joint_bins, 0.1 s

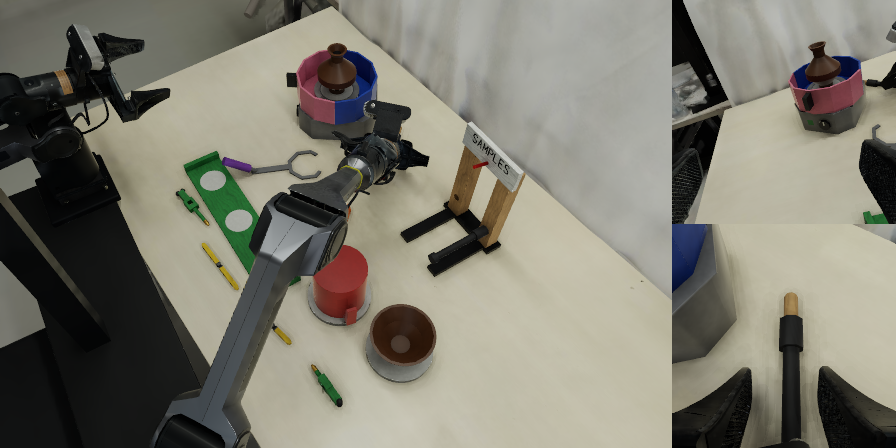R joints 34 150 -116 27 16 -32, 538 75 30, 53 50 -69, 68 -73 0, 41. L joints 2 -2 1 5 17 13, 180 310 214, 97 6 -22, 0 -96 -28, 100. Camera 48 -518 870, 30 48 -82, 85 -52 1

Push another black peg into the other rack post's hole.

128 129 128 129 127 127 107 128 128 128 128 128 128 255
